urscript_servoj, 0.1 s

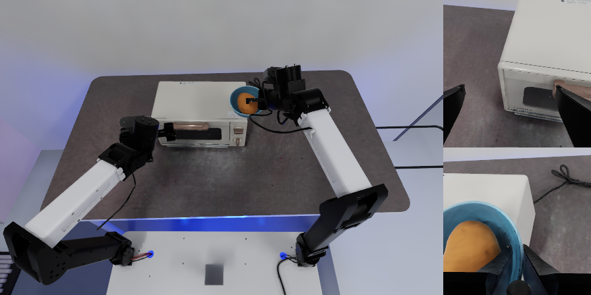R joints 17 92 101 -47 -5 12, 437 -162 299, 69 29 -66, 19 -96 -22, 10. L joints -27 73 62 -25 -29 -20, 368 208 241, 85 13 -51, 14 -99 -1, 86. Camera -108 -38 865, 54 1 -84, 0 -100 -2
servoj([0.2915, 1.6099, 1.7565, -0.8245, -0.0854, 0.2167]) # right
rq_move(226) # right
servoj([-0.4700, 1.2774, 1.0805, -0.4365, -0.5148, -0.3499]) # left
rq_move(5) # left

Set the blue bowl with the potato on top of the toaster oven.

servoj([0.3262, 1.7431, 1.9464, -0.9078, -0.0737, 0.2230]) # right
rq_move(255) # right
rq_move(1) # left
